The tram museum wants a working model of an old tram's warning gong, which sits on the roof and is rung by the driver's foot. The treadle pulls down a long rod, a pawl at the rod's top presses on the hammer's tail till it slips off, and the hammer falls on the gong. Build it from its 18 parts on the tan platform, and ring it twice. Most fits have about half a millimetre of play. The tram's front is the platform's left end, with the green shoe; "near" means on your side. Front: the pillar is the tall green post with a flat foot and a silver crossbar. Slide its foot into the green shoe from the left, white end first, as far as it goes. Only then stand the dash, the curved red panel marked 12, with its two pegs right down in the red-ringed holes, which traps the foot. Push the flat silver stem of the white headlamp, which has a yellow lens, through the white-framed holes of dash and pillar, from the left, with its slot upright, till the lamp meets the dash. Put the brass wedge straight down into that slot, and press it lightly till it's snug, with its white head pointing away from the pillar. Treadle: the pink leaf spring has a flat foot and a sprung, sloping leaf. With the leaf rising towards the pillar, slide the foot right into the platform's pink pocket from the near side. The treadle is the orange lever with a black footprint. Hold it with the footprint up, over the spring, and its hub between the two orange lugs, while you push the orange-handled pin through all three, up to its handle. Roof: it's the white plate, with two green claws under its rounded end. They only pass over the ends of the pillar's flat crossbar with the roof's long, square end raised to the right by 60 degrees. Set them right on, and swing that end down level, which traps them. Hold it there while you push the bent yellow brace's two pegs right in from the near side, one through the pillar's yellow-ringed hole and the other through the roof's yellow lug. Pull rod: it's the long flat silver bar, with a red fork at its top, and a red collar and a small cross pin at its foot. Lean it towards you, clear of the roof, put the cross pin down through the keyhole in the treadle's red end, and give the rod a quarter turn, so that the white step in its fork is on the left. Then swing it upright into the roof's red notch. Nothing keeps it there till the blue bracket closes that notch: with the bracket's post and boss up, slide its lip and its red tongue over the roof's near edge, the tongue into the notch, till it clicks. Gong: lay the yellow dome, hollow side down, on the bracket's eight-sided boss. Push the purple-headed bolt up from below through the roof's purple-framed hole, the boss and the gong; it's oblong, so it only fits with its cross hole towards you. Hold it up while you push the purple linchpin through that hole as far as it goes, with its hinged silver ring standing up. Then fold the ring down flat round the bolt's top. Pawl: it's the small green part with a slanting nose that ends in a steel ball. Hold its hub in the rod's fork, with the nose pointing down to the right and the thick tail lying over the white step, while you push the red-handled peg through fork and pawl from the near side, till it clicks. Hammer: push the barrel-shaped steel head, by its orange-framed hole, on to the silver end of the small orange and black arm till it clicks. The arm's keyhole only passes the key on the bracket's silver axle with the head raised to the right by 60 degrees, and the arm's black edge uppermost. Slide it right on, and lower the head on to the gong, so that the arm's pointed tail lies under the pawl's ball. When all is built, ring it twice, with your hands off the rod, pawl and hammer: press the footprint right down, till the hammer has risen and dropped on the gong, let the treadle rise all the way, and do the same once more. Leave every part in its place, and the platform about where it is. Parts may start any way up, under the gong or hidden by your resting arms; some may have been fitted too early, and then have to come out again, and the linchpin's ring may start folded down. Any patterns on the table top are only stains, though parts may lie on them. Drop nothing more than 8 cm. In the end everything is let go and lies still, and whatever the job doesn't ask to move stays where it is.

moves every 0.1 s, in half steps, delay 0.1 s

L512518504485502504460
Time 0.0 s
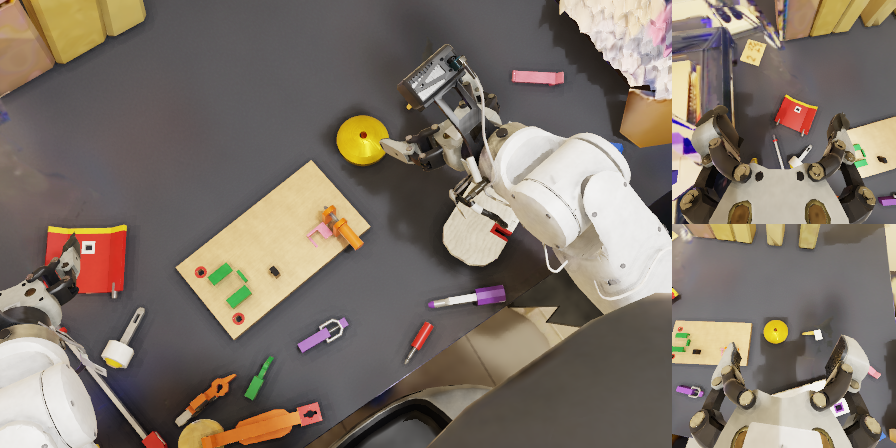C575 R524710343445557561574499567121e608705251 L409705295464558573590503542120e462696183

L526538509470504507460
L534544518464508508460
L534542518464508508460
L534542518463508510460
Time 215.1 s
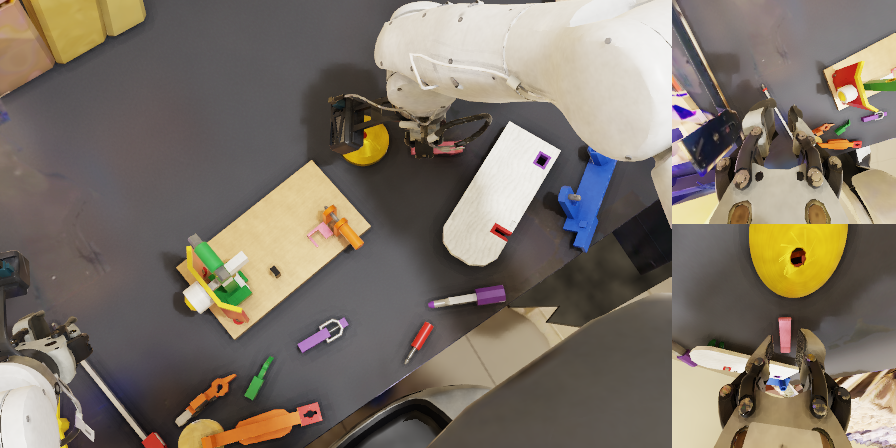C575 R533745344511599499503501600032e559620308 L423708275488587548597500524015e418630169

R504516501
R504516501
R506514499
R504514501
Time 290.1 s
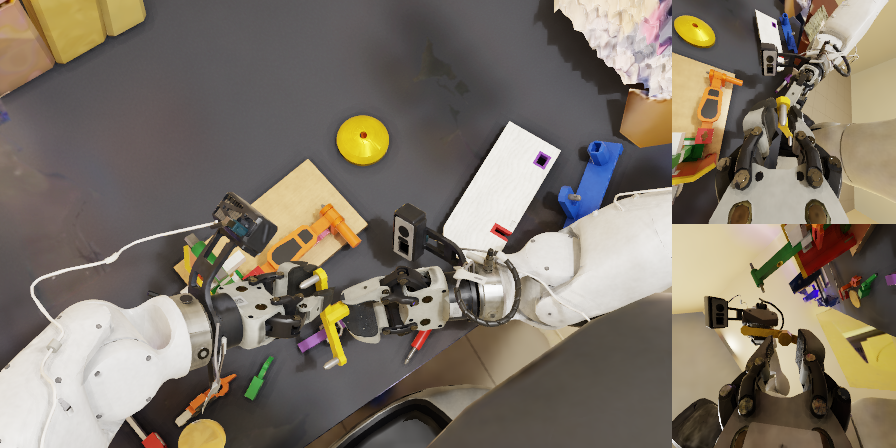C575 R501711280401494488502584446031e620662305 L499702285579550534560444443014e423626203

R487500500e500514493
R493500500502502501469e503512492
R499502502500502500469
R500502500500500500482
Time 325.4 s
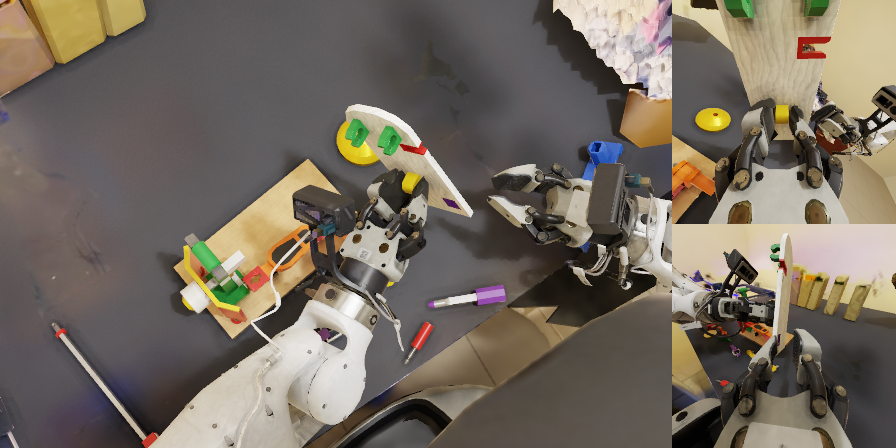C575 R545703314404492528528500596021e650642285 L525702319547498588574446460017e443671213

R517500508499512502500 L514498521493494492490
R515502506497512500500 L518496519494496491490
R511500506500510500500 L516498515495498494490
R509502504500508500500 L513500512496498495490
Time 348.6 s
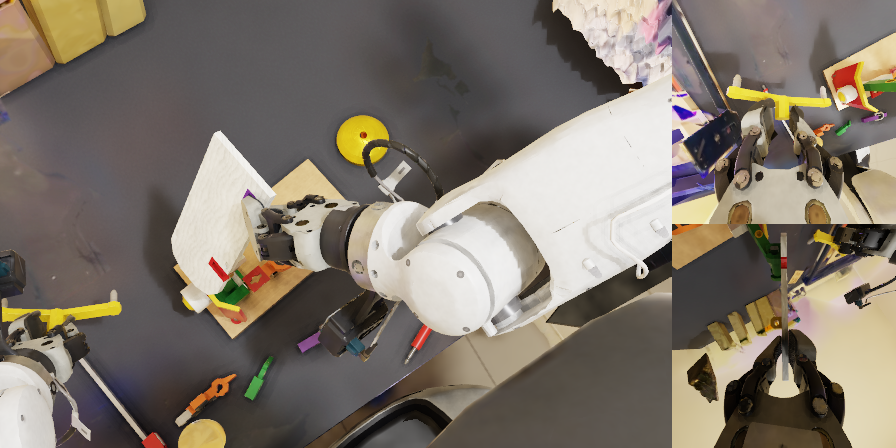C575 R479674297425559530436448444009e588592302 L422708275488587548597500524018e432591195

R511508508491500508492
R510508510491500508492
R511508508491500508492
R511510508491500508492
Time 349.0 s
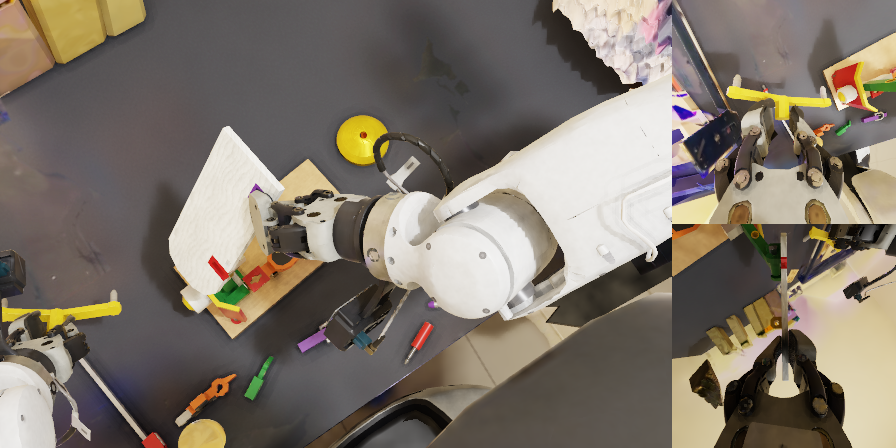C575 R481675299421556527440440447009e592594304 L422708275488587548597500524018e432591195

R508508506494500505492
R508508506494502505492
R508506506494500508492
R510510507492500507492
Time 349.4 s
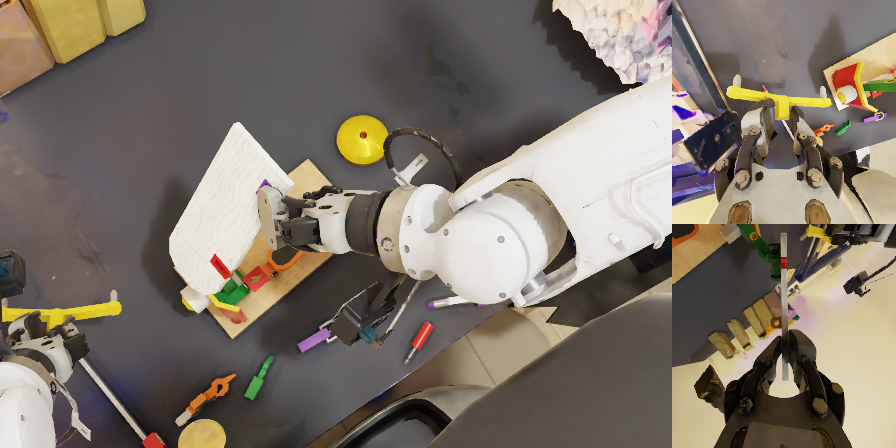C575 R482676300418552524443435450009e596597306 L422708275488587548597500524018e432591195

R510512507491500508492
R510510507491500508492
R511512508491502508492
R506506505494500505492
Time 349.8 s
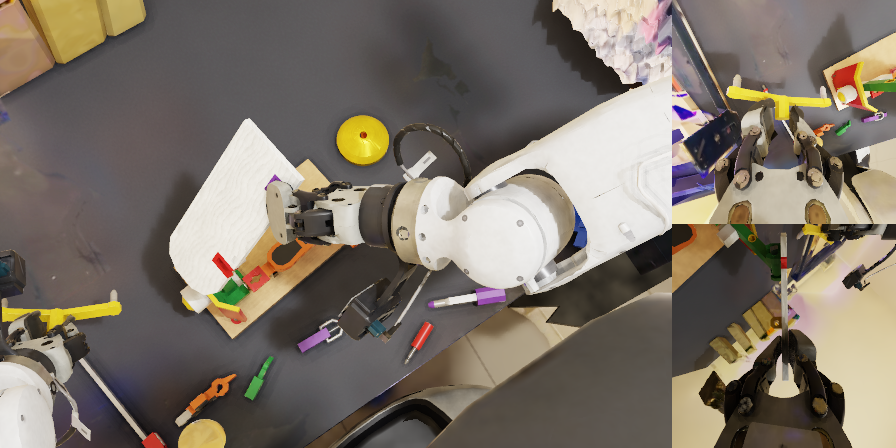C575 R484677302415549522447429454009e599601308 L422708275488587548597500524018e432591195

R508508503494500505492
R508508506494500508492
R510512507492500507492
R510512507491500508492
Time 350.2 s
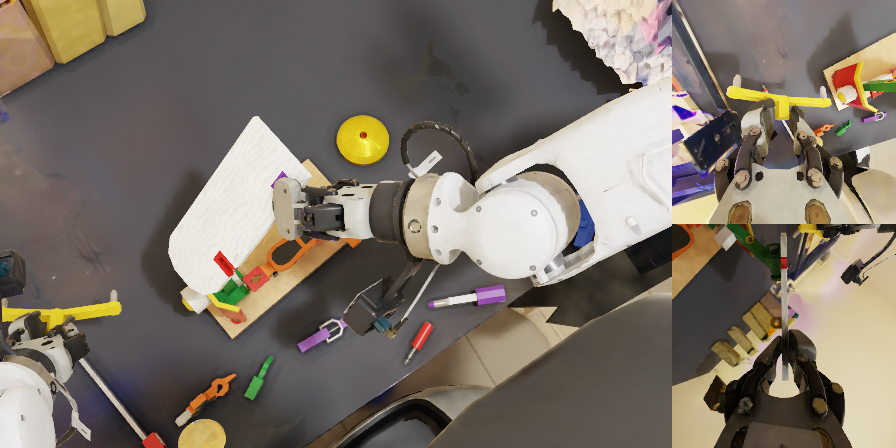C575 R486679302413546519451425457009e602604309 L422708275488587548597500524018e432591195

R507510508491502508492
R510512507491502508492
R505508506495500506492
R505510506494500505492
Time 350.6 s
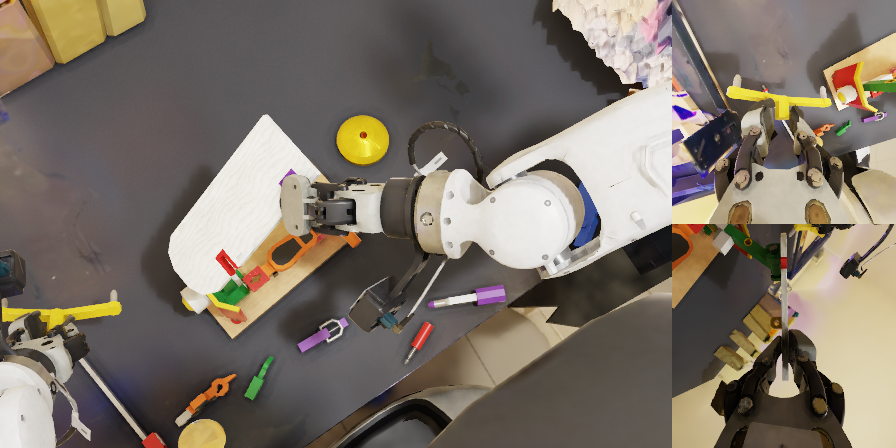C575 R487681304411541517455420461009e605608310 L422708275488587548597500524018e432591195

R505510506492500507492
R508512506492500507492
R508512506491500508492
R507512508491500508492
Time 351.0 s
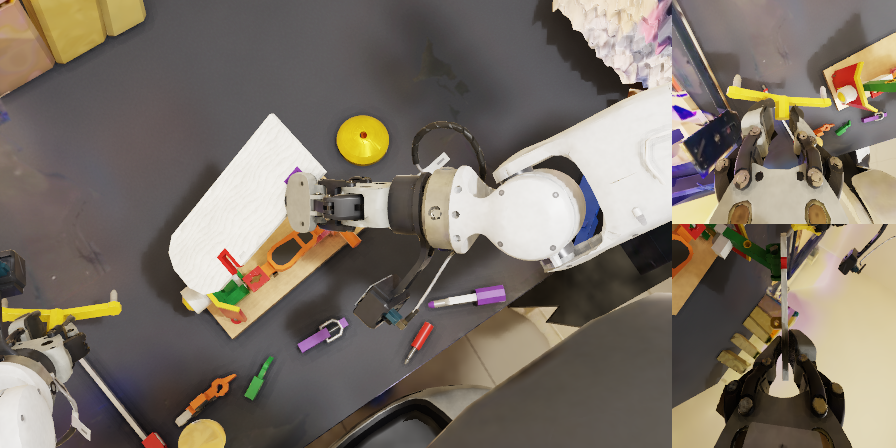C575 R488682305408537515460415465009e607611311 L422708275488587548597500524018e432591195

R507514508491500508492
R505510504495500506492
R505510504495500506492
R506510505494500508492
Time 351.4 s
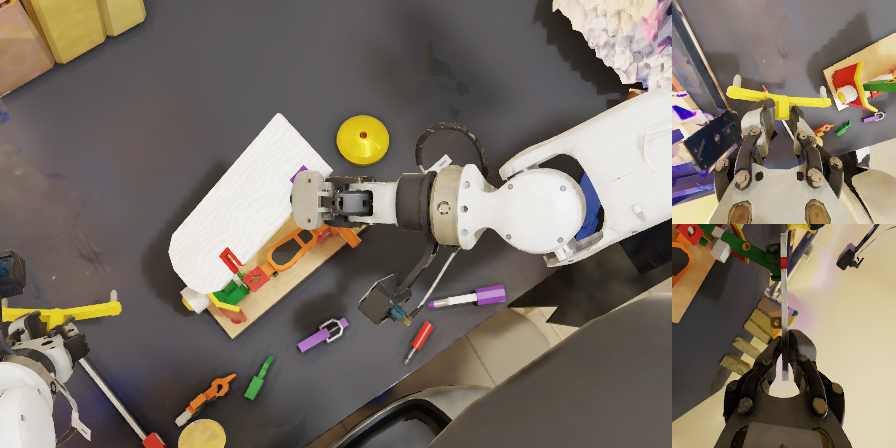C575 R489684305406532513465412468009e609615311 L422708275488587548597500524018e432591195

R506514505492500507492
R506514505492500507492
R505514506491500508492
R505514506491502508492
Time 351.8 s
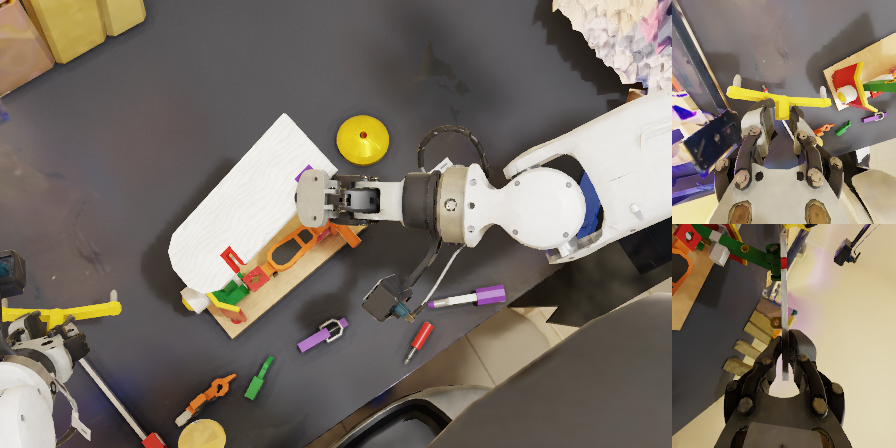C575 R490687306405527512470408473009e610618312 L422708275488587548597500524018e432591195

R505510504494502505492
R505510504494500505492
R505512504494500508492
R506516505494500508492
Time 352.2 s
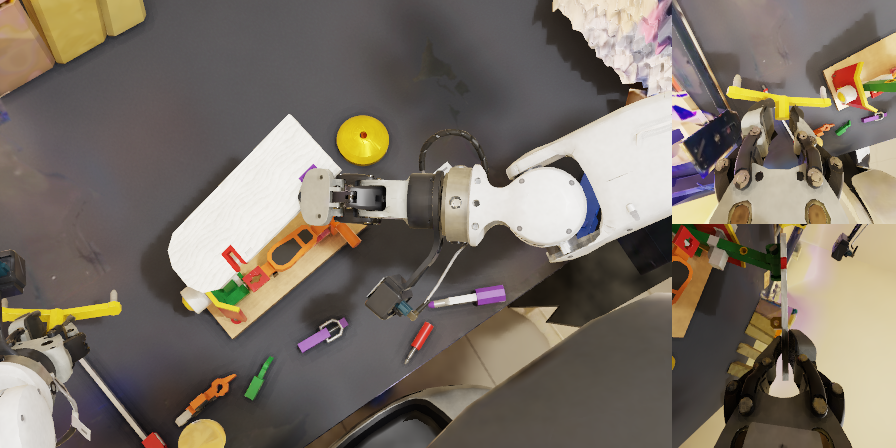C575 R491688307403523511475406477009e610622313 L422708275488587548597500524018e432591195

R505516504491500508492
R504514505491500508492
R504514505491500508492
R503510502496500505492
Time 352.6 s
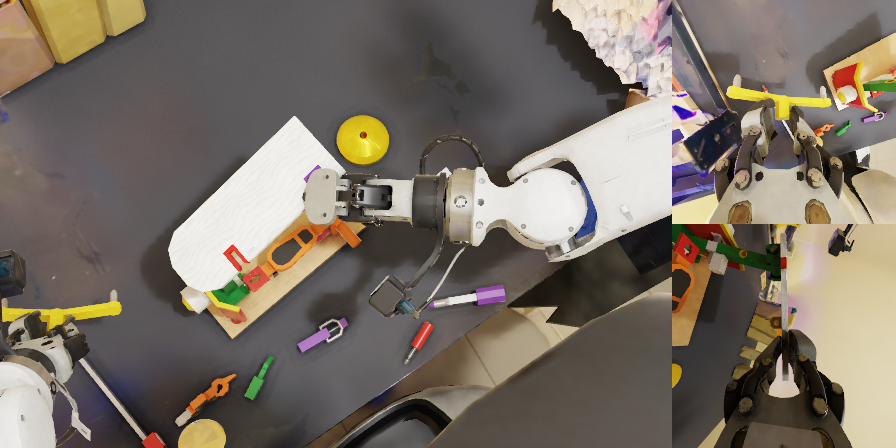C575 R491691308402518510481403483009e610626313 L422708275488587548597500524018e432591195

R503510502496500505492
R503512502492500507492
R502514504491500508492
R502514504493500510492
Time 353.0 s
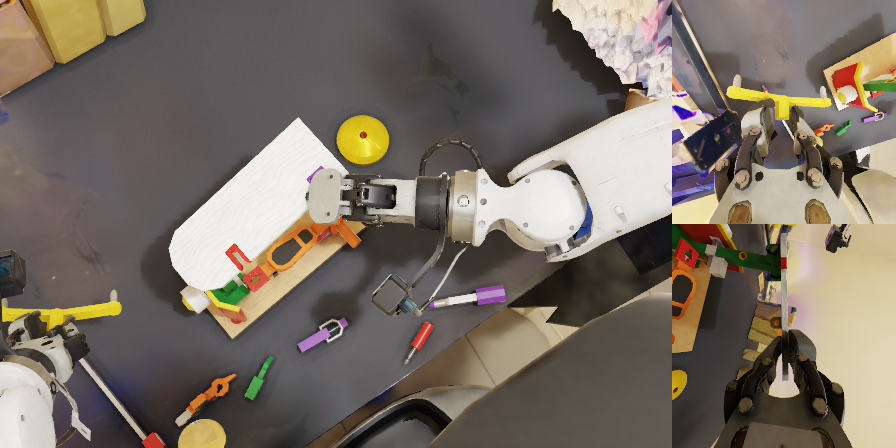C575 R492693308401513509486402487009e610629314 L422708275488587548597500524018e432591195

R503514502493500510492
R503514502491500508492
R502510501495498504492
R500510500496498505492
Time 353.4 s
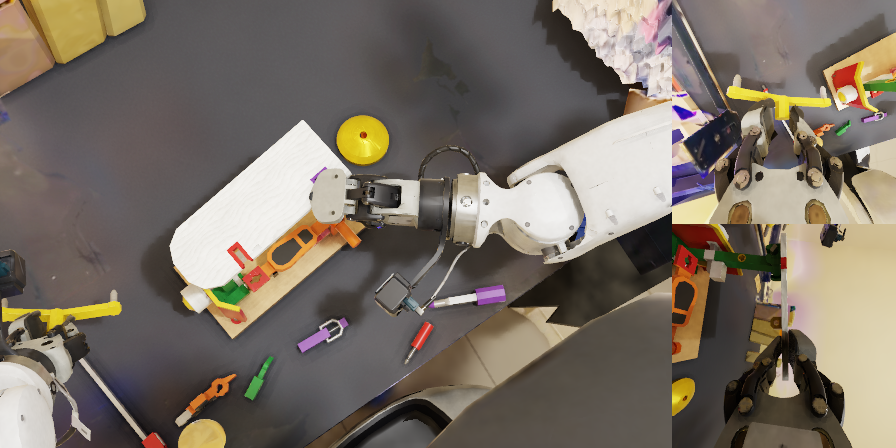C575 R493695309401508508491401492009e609633314 L422708275488587548597500524018e432591195

R500512500494500508492e506532499
R500516500491500508492e510540497
R503514502491500508492
R503514502493500510492
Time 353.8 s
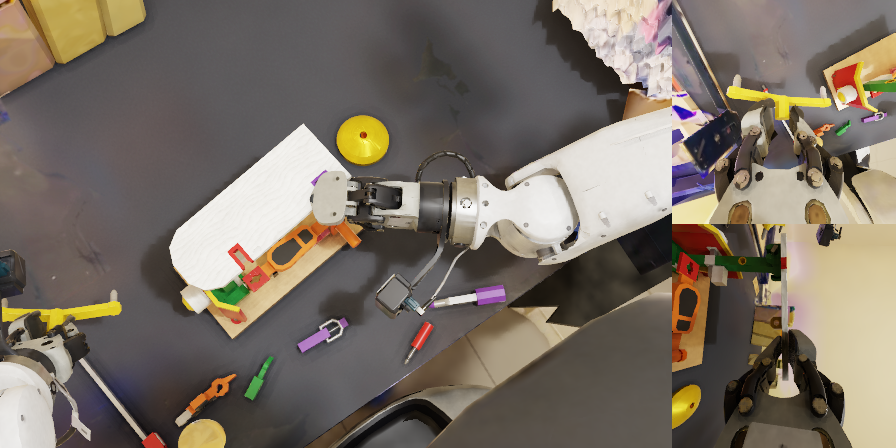C575 R493698309400503508497400497009e610639314 L422708275488587548597500524018e432591195

R502514501493500510492
R498510499495500506492e512532494
R498506499e518524493
hold
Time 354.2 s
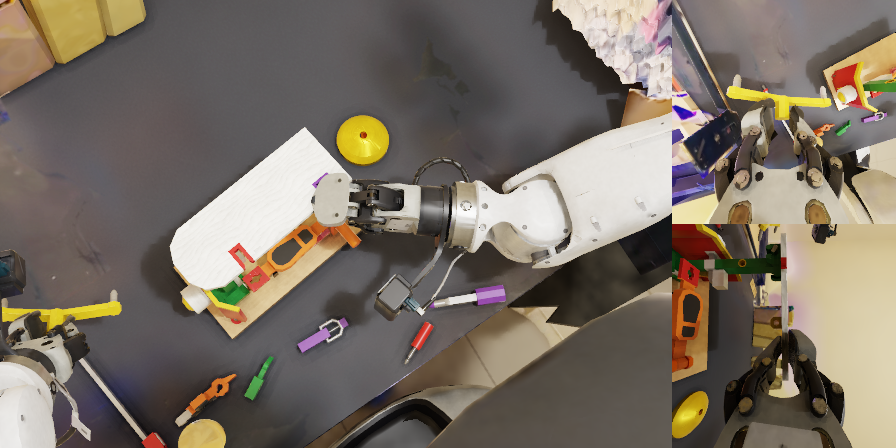C575 R493700309400499508501400500009e610643314 L422708275488587548597500524018e432591195

hold
hold
hold
L529498494506502495490
L560494490514504488490
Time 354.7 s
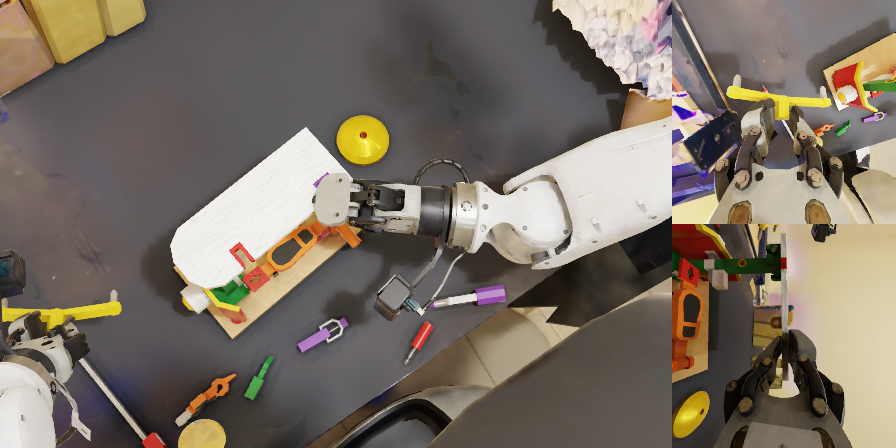C575 R493700309400498508502400500009e611644313 L424708275489586550597498524018e432591193

L574496485516504485490
L572496484518504483490
L573496482518504483490e478522456
L572494484516504485490e478524459
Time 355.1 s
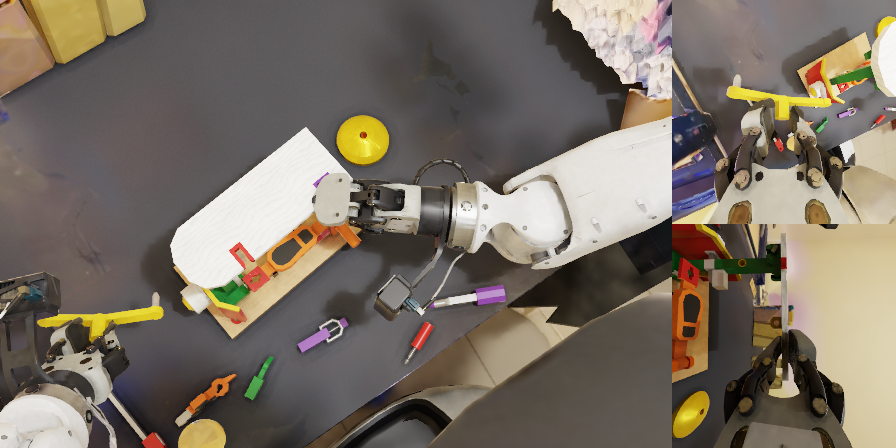C575 R493700309400498508502400500009e611644313 L438707273500579561597485520018e429594187

L576498489518502483490
L579500491520500480490
L562504491515500484490
L556514499516496482490
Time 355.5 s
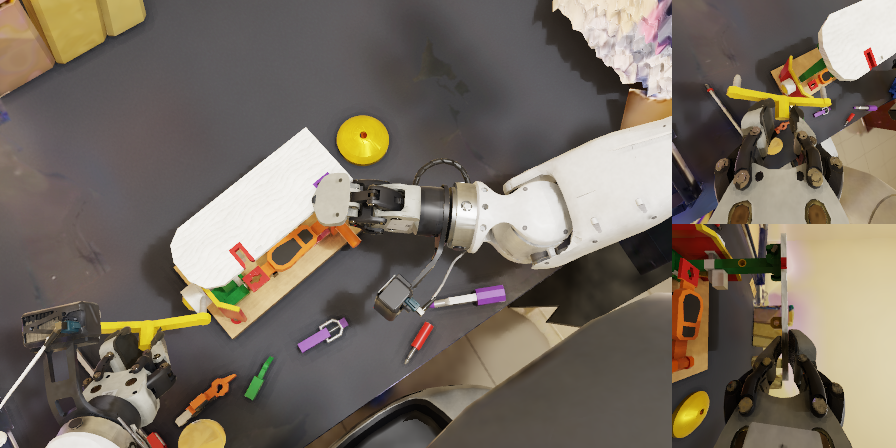C575 R493700309400498508502400500009e611644313 L452706271509570571594471516018e425601182

L556522509521492478490
L556530512520488477490
L551530518518482479490e478584523
L548522526516476482490e483584532
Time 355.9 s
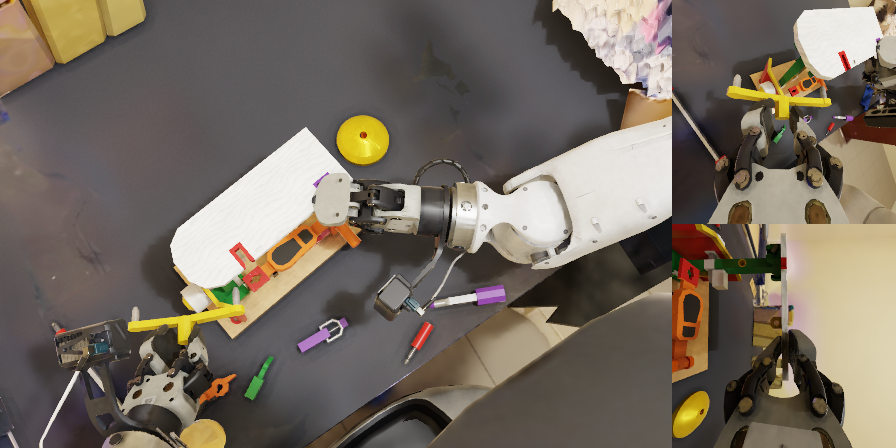C575 R493700309400498508502400500009e611644313 L461709275511556582588456519018e421612186

L547516528513472482490
L554510531514474485490
L557508530514474485490
L554508531512472484490
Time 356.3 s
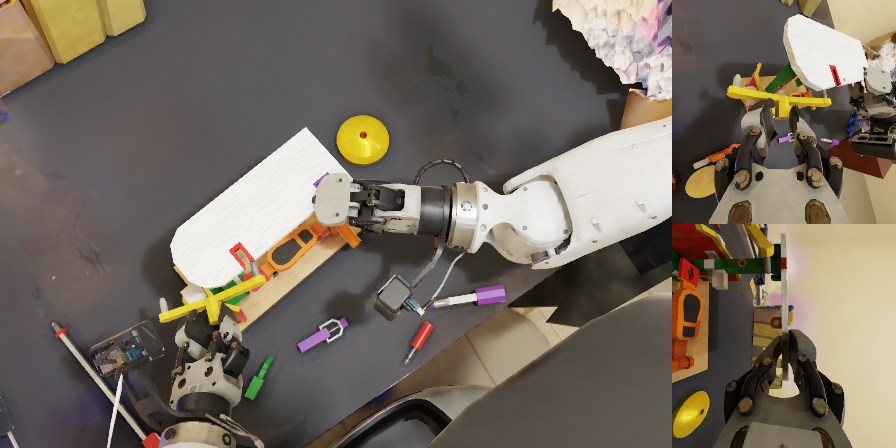C575 R493700309400498508502400500009e611644313 L469711282497546589577445531018e421629196

L553508532511470486490
L549506532511474488490
L545504526511480488490e527586530
L533504520507482490490e525576514
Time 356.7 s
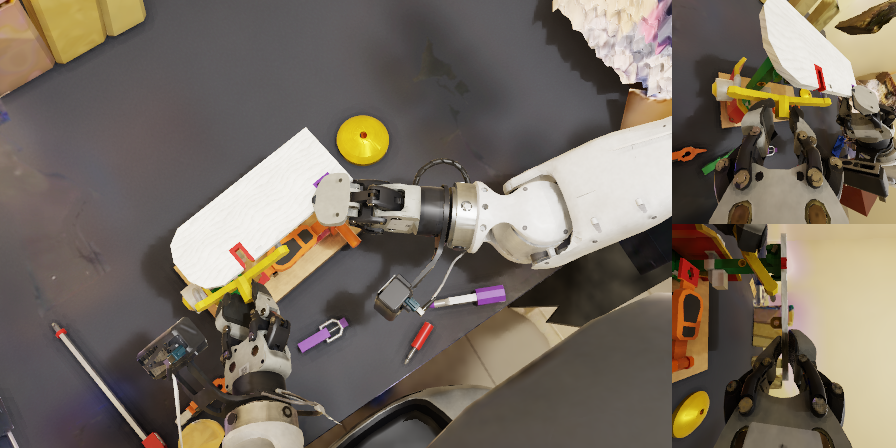C575 R493700309400498508502400500009e611644313 L477711288483539590566436540018e425644206

L520506510503488492490
L517504510504492495490
L513502510505490496490
L517500510504492495490e517544500
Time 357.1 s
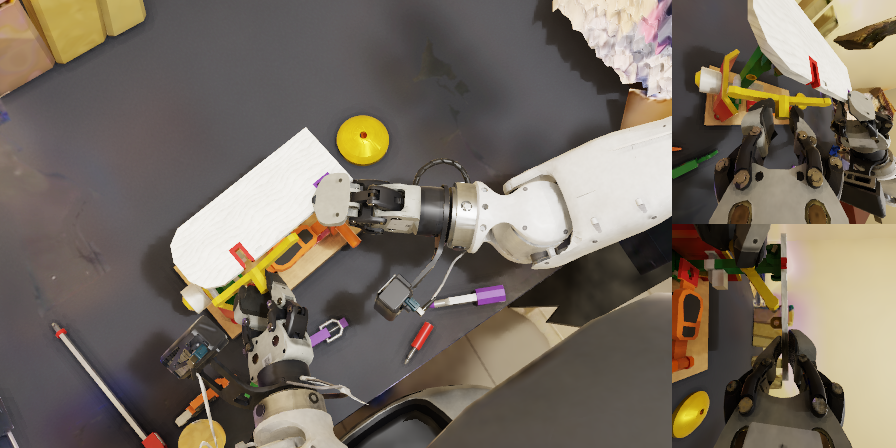C575 R493700309400498508502400500009e611644313 L481712290477537590560432543018e429654207

L516502509502492497490e516546492
L511502508504490495490
L514502508504492495490
L513502510504492495490
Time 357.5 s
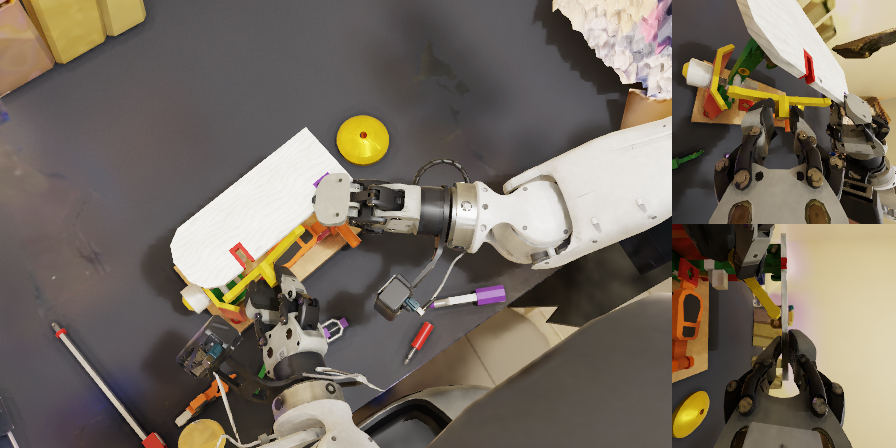C575 R493700309400498508502400500009e611644313 L483712292473536589555430545018e432661207

L508502506e512530491
L506502502e505522486
hold
hold
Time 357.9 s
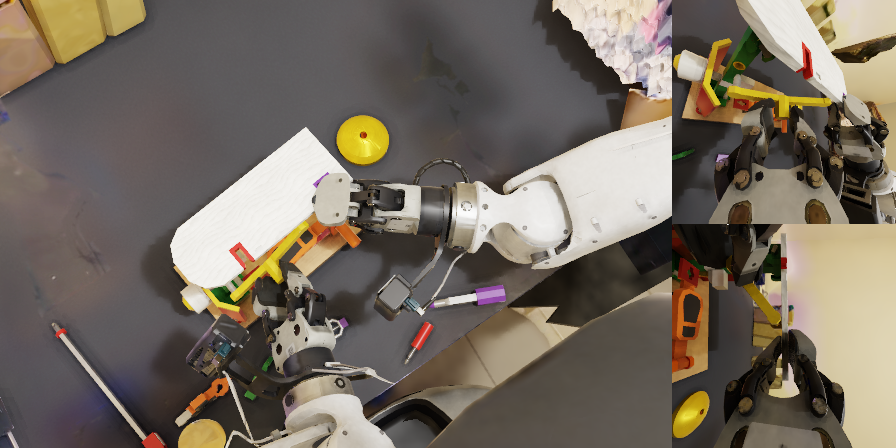C575 R493700309400498508502400500009e611644313 L484713293471535589553429545018e434665206

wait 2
Le501520478
Le505540456
L497502498e508548446
L497502498e513550442
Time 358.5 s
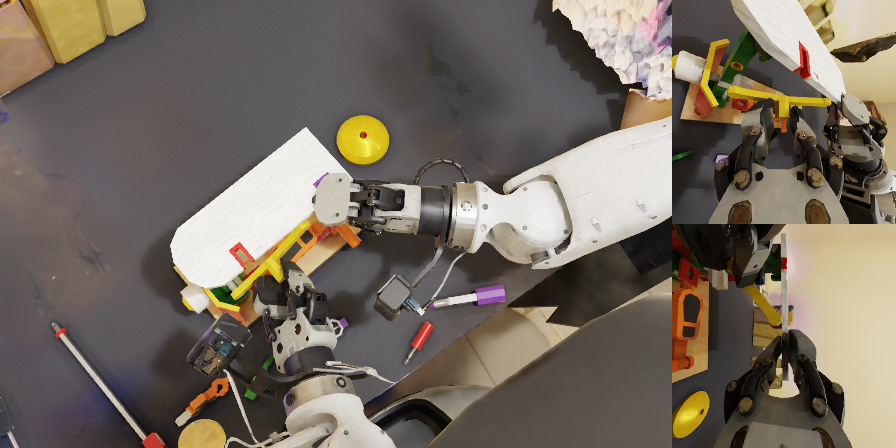C575 R493700309400498508502400500009e611644313 L484712293472535589554428545018e435670201

L497502498e519554437
L495502496e526558432
L492502497e531558428
L488504496e528548439
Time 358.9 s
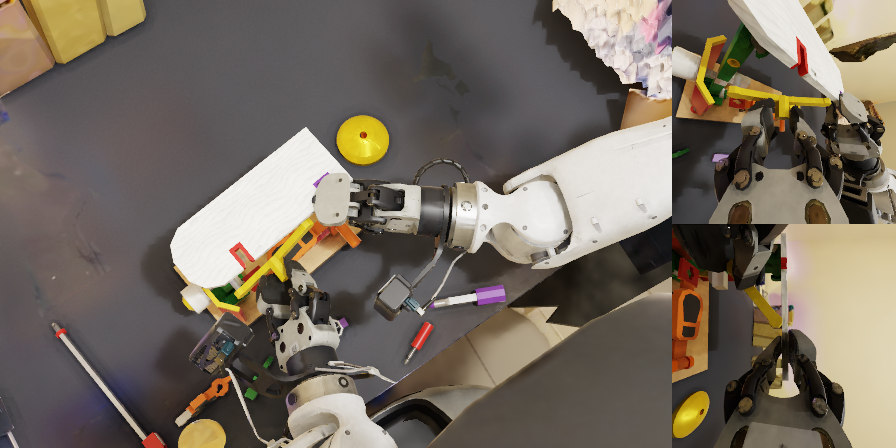C575 R493700309400498508502400500009e611644313 L486712294473535590553428544018e438677194

L488506496
L488502496
L493500500
L496500499
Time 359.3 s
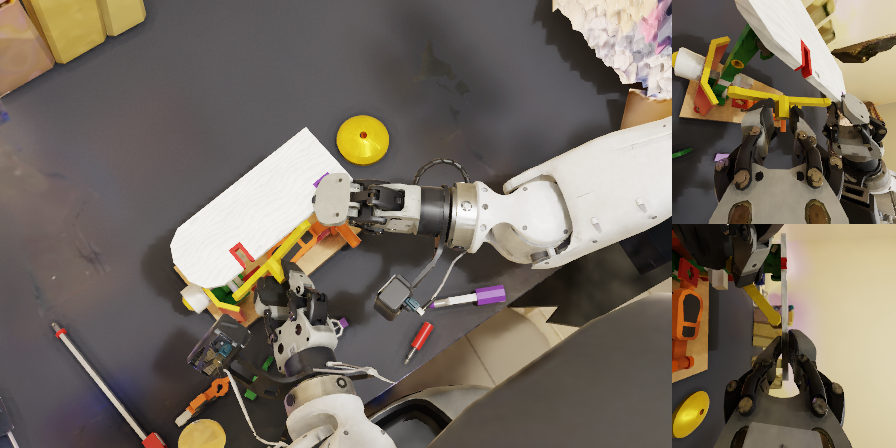C575 R493700309400498508502400500009e611644313 L484712293472535589553428545018e440681189

hold
hold
hold
hold
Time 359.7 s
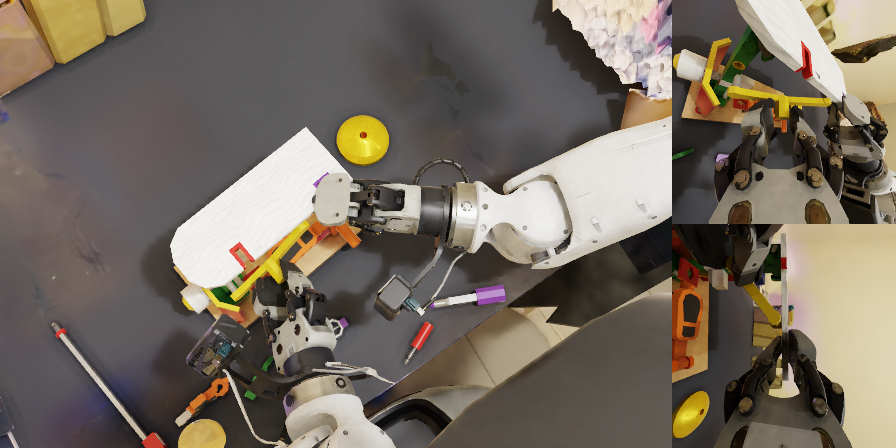C575 R493700309400498508502400500009e611644313 L484712293471535589553429545018e441682188

hold
hold
R500498500501500498492 L495500504
R500496500 L491500508503500500490
L492498507
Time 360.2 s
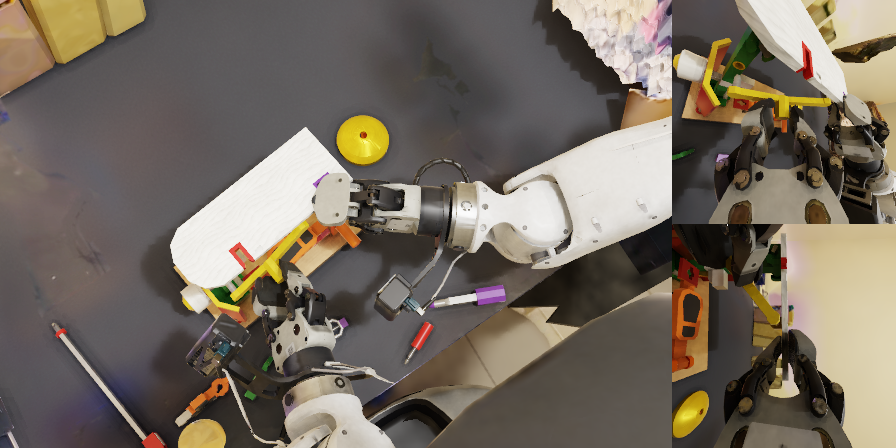C575 R493700309400499508501400500009e611644313 L484712294472535589553428545018e440682187

Re511504496 L496500502
Re511506496
hold
hold
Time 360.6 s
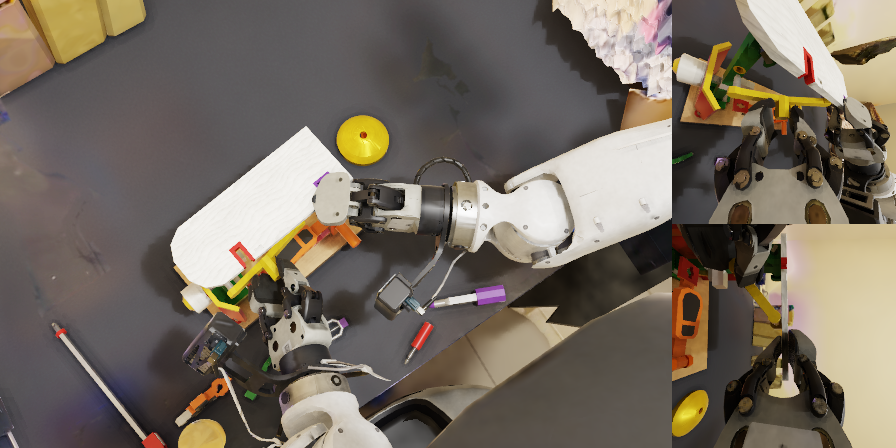C575 R493699309400499508501400500009e612644313 L483712294471534589553428545018e440682187

hold
L502500501
hold
hold
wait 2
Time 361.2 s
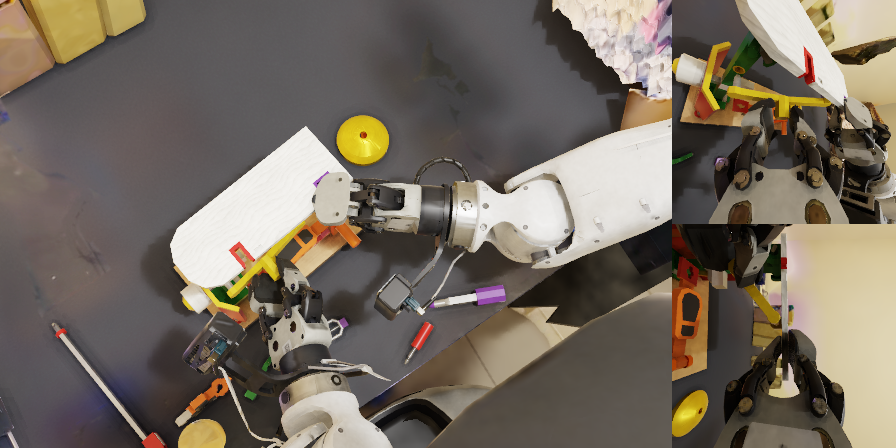C575 R493699309400499508501400500009e612644313 L483712294471534590553428545018e440682187

hold
hold
R500500500501500498508
hold
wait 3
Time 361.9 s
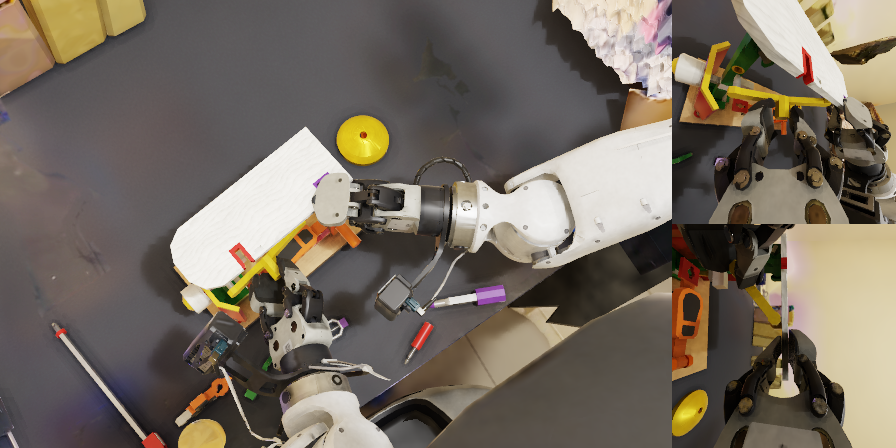C575 R493699309400500508500400499009e612644313 L483712294471534590553428545018e440681188

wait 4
L496500505500500500507
L491500508
L492500507
L491498508
L489500512
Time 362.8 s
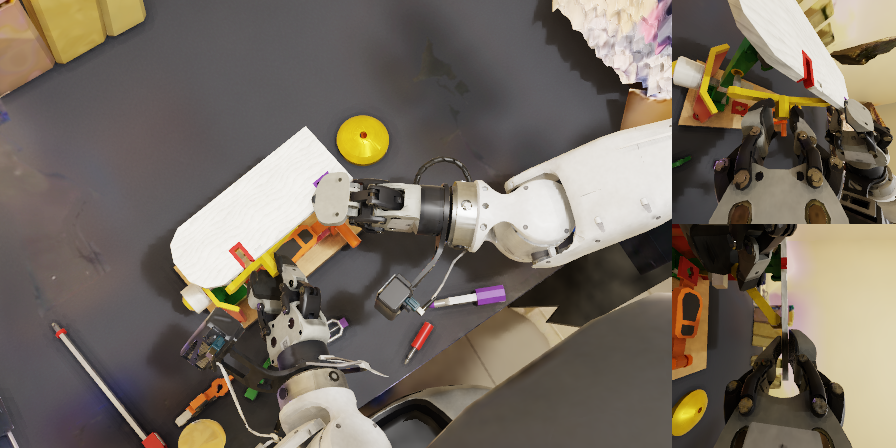C575 R493699309400500508500400499009e612644313 L482712295472534590553428544019e440681189

L490498510e490488513
L491498508e489486514
L490498510
L491498508
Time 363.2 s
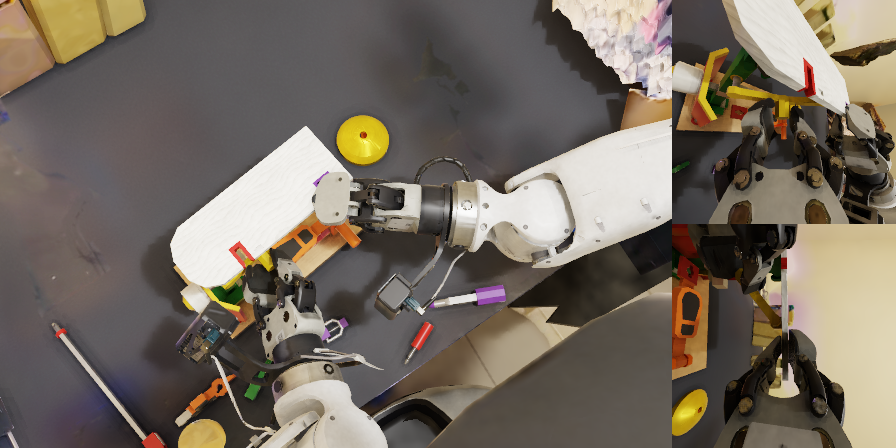C575 R493699309400500508500400499009e612644313 L481712297472534589553428545019e439679190

L488498509
L500500500
L500500500500500500500
hold
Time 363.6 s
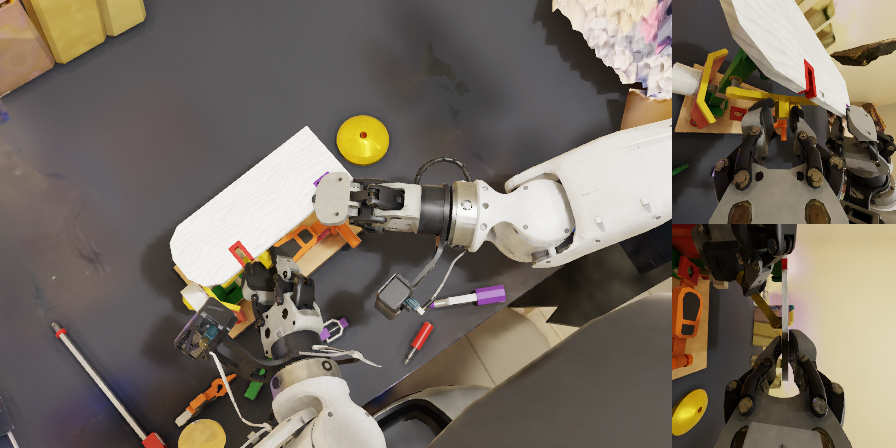C575 R493699309400500508500400499009e612644313 L481713297472535589553428545019e438679191

hold
hold
hold
L496500505
L491500508
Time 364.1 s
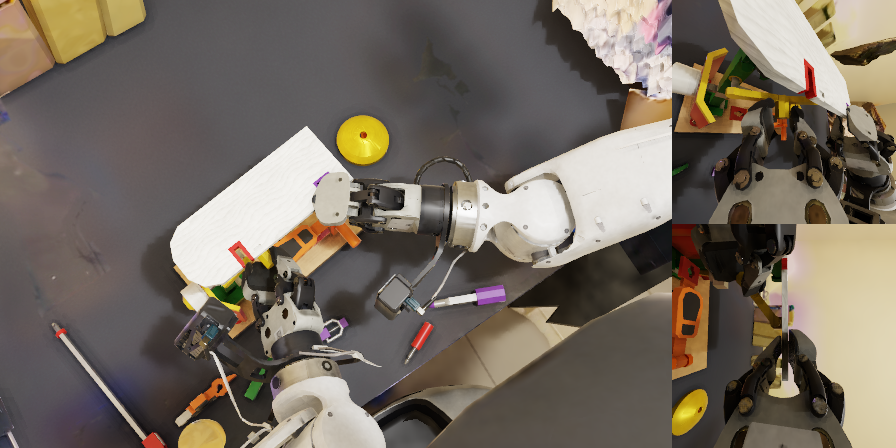C575 R493699309400500508500400499009e612644313 L481713298472535590553428544019e438679191

L489498512
L500500500
L500500500500500500500
hold
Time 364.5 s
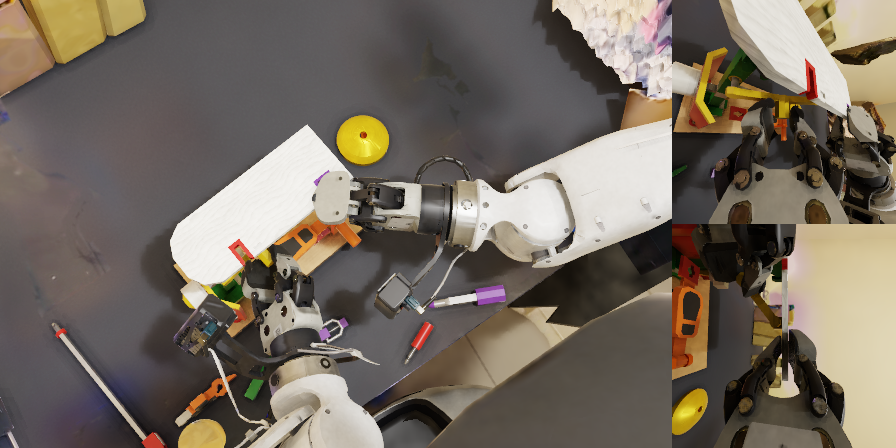C575 R493699309400500508500400499009e612644313 L481713298473535590553428545019e438679191

hold
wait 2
L504500498
L505500496
L505500496
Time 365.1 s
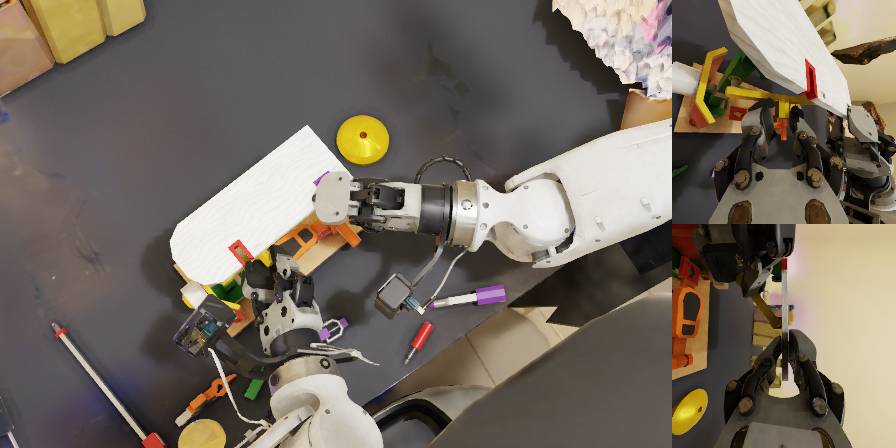C575 R493699309400500508500400499009e612644313 L481713298473535590553428545019e438679191

L504500498
L504500498
L504500498
L504500498
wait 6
L501500498495506496500
L502498494490510493500
